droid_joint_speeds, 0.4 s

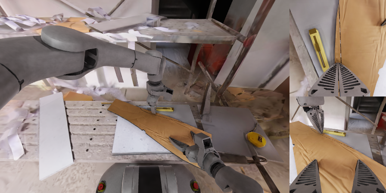R joints -108 -9 3 -143 1 -29 11, 348 -181 26, 79 21 -57, 26 -97 0, 119. L joints -38 6 112 -73 -29 42 -57, 505 -43 35, -1 -4 -100, -95 33 -1, 0. Base. Camera 50 23 629, 71 -1 -71, -1 -100 0

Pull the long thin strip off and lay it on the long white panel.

[0.00, 0.00, 0.00, 0.00, 0.00, 0.00, 0.00, 0.01, 0.02, 0.00, 0.01, 0.03, 0.01, -0.02, 0.00, 1.00, 0.000, 0.000, 0.000]
